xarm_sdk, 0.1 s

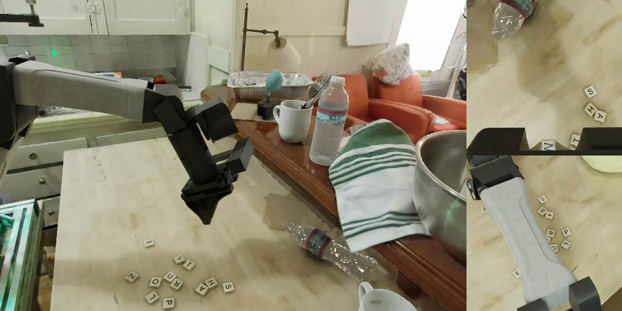R 452 -147 91, 35 -28 -89, -62 -78 0, 15. Camera 282 -590 482, 40 79 -46, 90 -44 4
arm.set_servo_cartesian([451.7, -146.6, 91.0, 180.0, -26.8, -38.6])
arm.set_gripper_position(172)

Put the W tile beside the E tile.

arm.set_servo_cartesian([408.0, -123.1, 111.6, 178.6, -27.6, -45.5])
arm.set_gripper_position(93)
